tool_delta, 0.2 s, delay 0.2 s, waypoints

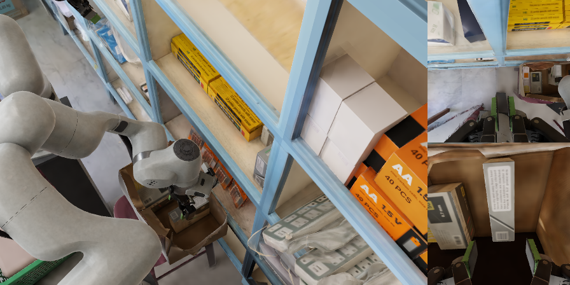R -112 1303 497, -12 99 -7, 53 1 -85, 70. L -303 788 810, 31 93 21, 57 0 -82, 17. Camera 1050, 0 87 49, 100 0 0

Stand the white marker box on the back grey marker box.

R494504499498495497501 L500501500500501500501
